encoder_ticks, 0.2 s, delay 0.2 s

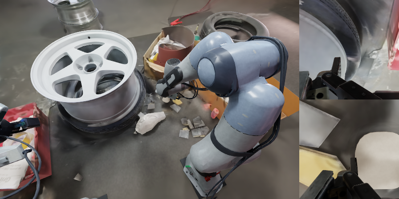R joints -10 15 5 -143 -6 158 47, 468 -333 20, 0 -1 -100, 73 69 -1, 54. L joints 4 -62 6 -160 2 125 7, 347 353 377, 44 0 -90, -1 100 0, 88. Camera 2 -2 869, 50 -20 -84, -38 -93 0
1936,2220,2109,423,1983,3849,2584,54,2098,1347,2113,231,2068,3470,2127,88

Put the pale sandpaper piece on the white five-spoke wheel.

1935,2029,2125,419,2042,3665,2535,14,2098,1347,2113,231,2068,3470,2127,88
